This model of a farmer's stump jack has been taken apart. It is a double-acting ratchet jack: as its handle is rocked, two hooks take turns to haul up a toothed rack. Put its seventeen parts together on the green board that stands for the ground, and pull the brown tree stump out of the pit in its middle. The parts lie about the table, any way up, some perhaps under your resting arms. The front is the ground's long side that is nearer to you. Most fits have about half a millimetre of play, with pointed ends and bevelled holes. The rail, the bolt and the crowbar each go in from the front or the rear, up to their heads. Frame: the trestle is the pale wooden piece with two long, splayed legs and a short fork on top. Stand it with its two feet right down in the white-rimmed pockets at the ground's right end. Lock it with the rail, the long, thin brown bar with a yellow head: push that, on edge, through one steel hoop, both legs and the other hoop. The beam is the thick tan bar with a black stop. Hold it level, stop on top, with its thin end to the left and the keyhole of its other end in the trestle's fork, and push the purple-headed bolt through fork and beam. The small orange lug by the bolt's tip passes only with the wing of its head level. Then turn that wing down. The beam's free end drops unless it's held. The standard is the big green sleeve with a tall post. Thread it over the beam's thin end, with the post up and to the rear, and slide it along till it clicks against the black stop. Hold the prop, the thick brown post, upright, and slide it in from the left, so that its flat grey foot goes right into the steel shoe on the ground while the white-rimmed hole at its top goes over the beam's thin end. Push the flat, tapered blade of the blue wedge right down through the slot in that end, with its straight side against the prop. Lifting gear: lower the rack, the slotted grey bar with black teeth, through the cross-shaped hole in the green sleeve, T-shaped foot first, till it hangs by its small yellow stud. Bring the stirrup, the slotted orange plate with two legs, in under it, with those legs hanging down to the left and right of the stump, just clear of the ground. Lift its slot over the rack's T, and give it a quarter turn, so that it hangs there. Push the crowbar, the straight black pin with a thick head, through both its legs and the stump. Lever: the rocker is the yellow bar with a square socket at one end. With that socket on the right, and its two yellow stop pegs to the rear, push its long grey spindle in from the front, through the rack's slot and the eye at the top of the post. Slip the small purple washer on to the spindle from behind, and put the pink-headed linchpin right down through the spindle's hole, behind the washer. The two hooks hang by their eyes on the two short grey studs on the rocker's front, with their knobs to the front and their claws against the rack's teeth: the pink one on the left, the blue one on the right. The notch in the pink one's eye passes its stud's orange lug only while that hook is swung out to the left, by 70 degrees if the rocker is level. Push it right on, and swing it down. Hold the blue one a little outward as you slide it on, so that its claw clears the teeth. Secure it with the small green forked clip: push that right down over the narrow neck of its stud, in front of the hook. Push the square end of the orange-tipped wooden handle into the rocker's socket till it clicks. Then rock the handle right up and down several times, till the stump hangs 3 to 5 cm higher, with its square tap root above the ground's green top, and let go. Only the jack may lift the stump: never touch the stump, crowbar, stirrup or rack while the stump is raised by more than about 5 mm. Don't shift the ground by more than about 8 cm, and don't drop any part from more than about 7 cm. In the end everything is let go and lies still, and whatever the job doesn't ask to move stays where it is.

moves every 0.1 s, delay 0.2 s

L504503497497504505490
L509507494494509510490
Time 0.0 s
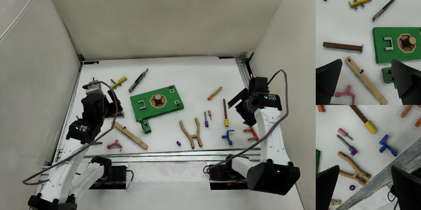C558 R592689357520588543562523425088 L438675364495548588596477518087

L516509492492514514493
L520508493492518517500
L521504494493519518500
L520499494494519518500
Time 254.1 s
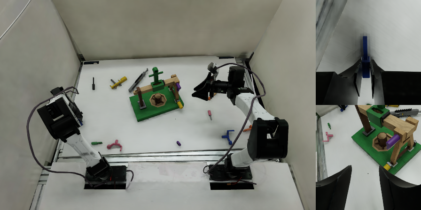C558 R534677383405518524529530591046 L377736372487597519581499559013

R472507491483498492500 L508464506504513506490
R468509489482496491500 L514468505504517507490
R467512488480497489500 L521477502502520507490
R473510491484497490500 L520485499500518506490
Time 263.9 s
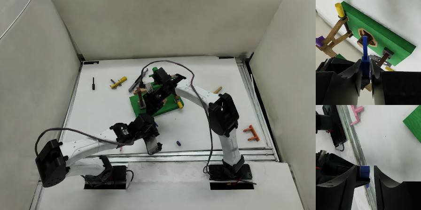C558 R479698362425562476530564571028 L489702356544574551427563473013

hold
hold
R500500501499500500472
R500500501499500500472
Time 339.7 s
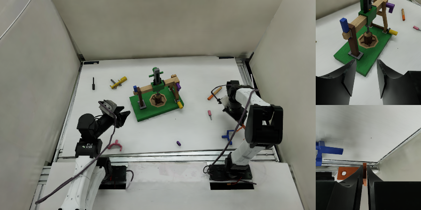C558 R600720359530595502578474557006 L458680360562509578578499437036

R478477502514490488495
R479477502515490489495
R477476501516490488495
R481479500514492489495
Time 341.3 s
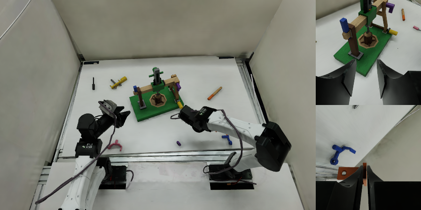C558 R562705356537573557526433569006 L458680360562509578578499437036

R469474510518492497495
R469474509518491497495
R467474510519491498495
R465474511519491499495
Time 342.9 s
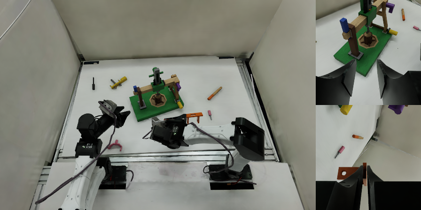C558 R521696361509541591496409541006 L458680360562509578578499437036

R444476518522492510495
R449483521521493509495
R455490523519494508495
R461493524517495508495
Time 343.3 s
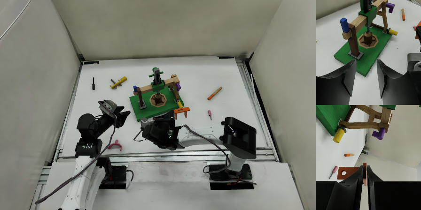C558 R505696366496529596495404528006 L458680360562509578578499437036

R467496527515497509495
R470499530513497510495
R470502532511497510495
R474496524509497510495
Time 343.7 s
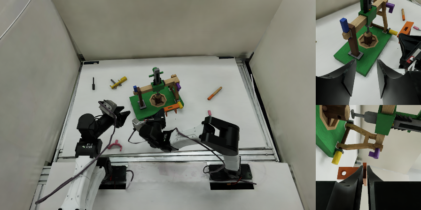C558 R496702373491518598492402518006 L458680360562509578578499437036

R473494524508497511495
R475494526508497512495
R475499529507497512495
R480501526506498510495
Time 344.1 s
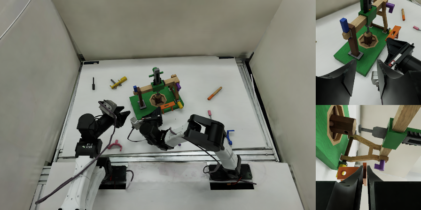C558 R490708380489515598491401514006 L458680360562509578578499437036

R484500522505498509495
R484494518506498510495
R484491517506499510495
R486491516505499510495
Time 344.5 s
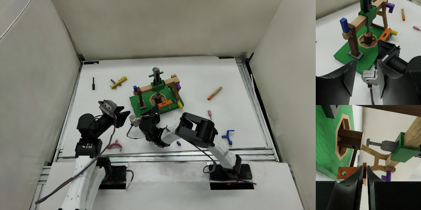C558 R488716386488514598490401513006 L458680360562509578578499437036

R489489513505499509495
R489487511505499509495
R489486511505500509495
R488488511504500509495
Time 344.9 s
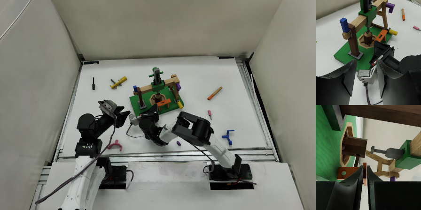C558 R487718390488513598490401512006 L458680360562509578578499437036

R490490511504500509495
R491491511504500508495
R492492509503500508495
R492492507503499508495
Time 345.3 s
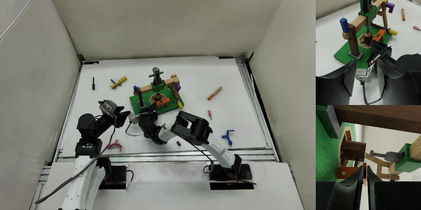C558 R486718392489512599492401511006 L458680360562509578578499437036

R493492505503499507495
R493492504502499507495
R494492504502499507495
R493492504502499507495
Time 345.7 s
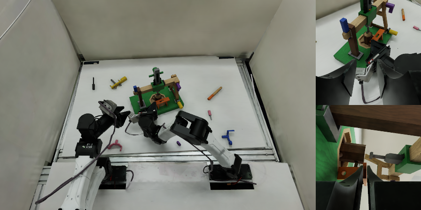C558 R486718393489511599492401510006 L458680360562509578578499437036

R494492504502499507495
R495492503502500506495
R497493501502500505495
R498493500502500503495
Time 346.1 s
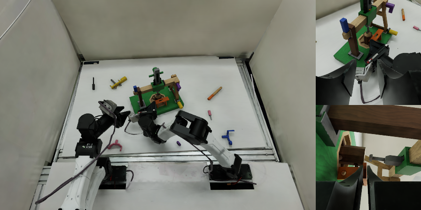C558 R484718394488511599495401510006 L458680360562509578578499437036

R499495499
R500497499
R500498499
hold
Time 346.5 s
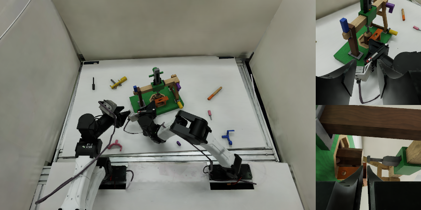C558 R484716394487509599499400509006 L458680360562509578578499437036

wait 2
R499501502
R498502505500499499495
R498502506
R497504507
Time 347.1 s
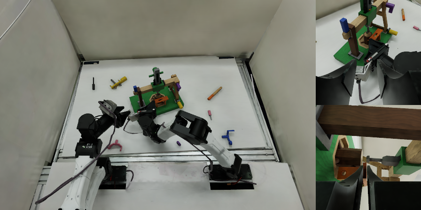C558 R484716394487508599499400508006 L458680360562509578578499437036

R498506509
R497506510
R498506510
R498504507
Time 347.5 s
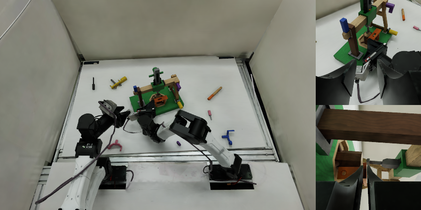C558 R483717396487508599499400508006 L458680360562509578578499437036

R499503504
R499503503
R499502502
R499503502
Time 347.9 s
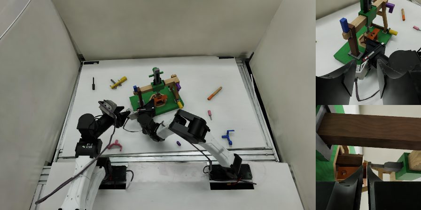C558 R482717397487508599499400508006 L458680360562509578578499437036

R500503502
R500503502
R501502501
hold
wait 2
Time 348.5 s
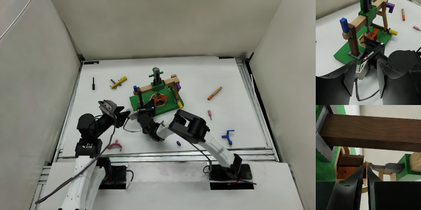C558 R482718397486508599498400508006 L458680360562509578578499437036

hold
R499500503
R498500506
R497500508
R497502509
R498504509
R497504508
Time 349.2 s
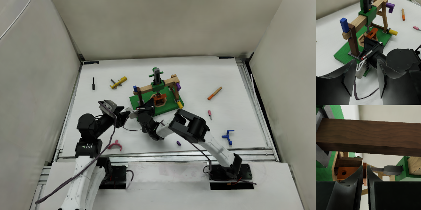C558 R482717399486508599500400508006 L458680360562509578578499437036

R497503508
R497501508
R498501506
R499502503
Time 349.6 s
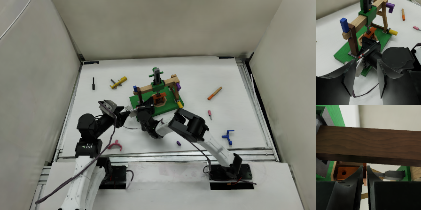C558 R481717402486508599499400508006 L458680360562509578578499437036

R499503501
R499503500
R499503500
hold
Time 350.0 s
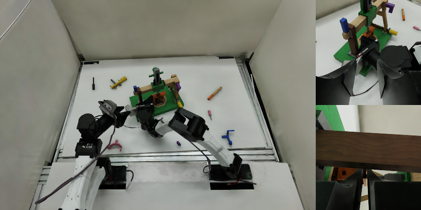C558 R481717403486508599499400508006 L458680360562509578578499437036

hold
hold
hold
hold
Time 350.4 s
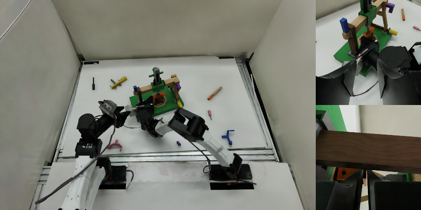C558 R480718403486509599498400509006 L458680360562509578578499437036

R499498499
R498497498
R499495498
R499494498
R500493499
R500491499500500500495
R500487499
R500483499
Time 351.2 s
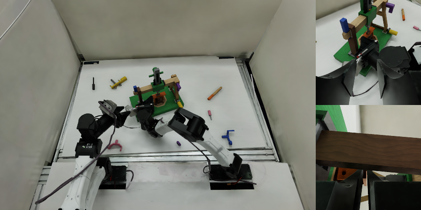C558 R480718403486509599497400509006 L458680360562509578578499437036

R500478499
R500474499
R500474498
R499474498501500504495
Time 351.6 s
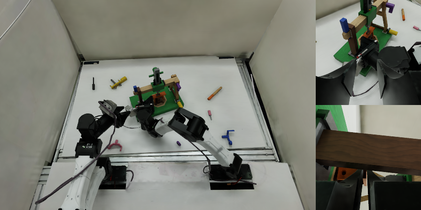C558 R480718403486510599494401510006 L458680360562509578578499437036

R499474498502500505495
R500474499502500506495
R500474499502500506495
R500474499502500506495
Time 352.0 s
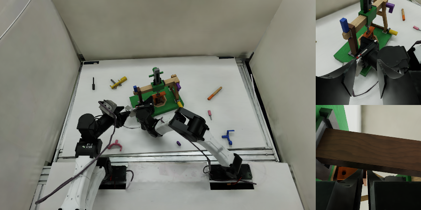C558 R480719403486512598493401511006 L458680360562509578578499437036

R500476498502500506495
R501483499502500505495
R502494499
R502504499
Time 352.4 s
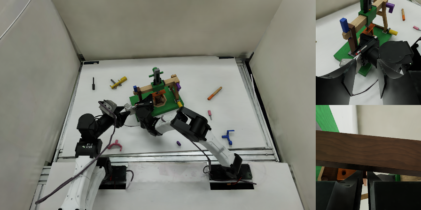C558 R480711403486509599498400509006 L458680360562509578578499437036

R502508499
R501506499
R500505500
R500504500
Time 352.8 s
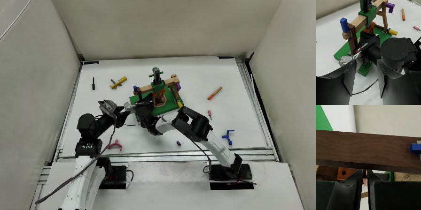C558 R481711403486509599498400509006 L458680360562509578578499437036

R500504500
R500504500
R500505500
R500505500
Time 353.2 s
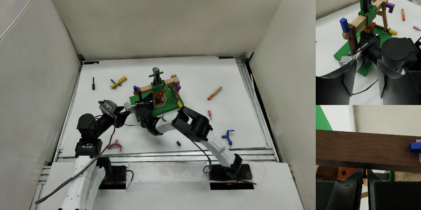C558 R480710403486508599499400508006 L458680360562509578578499437036

R500505500
R497504500500499499495
R495502500500497500495
R497502500500495500495
R499502500500493499495
R500502498500491499495
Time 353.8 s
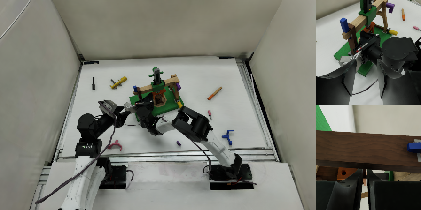C558 R480710403485508599500400508006 L458680360562509578578499437036

R499498498501490499495
R498490499502490501495
R499488499502491501495
R499488499501490501495
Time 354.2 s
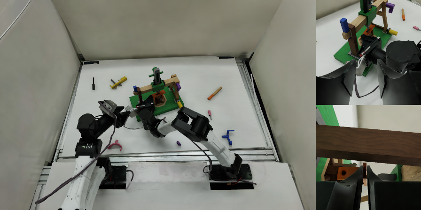C558 R480714401477509597497400509006 L458680360562509578578499437036

R499488498501490501495
R498488498501489501495
R498488498501488500495
R498488497501487500495
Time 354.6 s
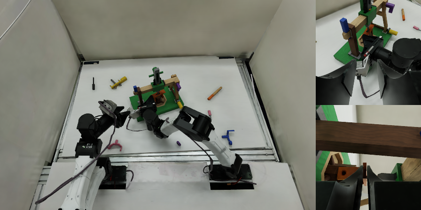C558 R481714400468509595497400508006 L458680360562509578578499437036

R497488496501486500495
R497487495502485500495
R496487495502484501495
R496487494502482501495
